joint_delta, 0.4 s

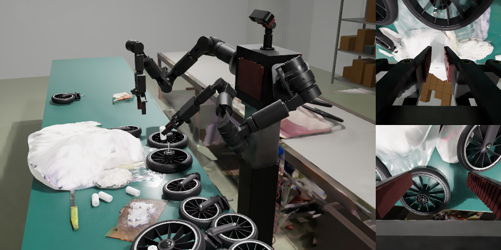R joints -69 61 126 -110 44 143 16, 442 -435 189, -1 1 -100, -1 -100 -1, 86. L joints 25 100 -23 -94 -12 93 88, 408 -106 190, 61 -37 -70, 35 92 -19, 20. Camera 942 1674 897, -32 -88 -34, -94 34 0

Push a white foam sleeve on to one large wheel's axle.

L477507568471506535579494
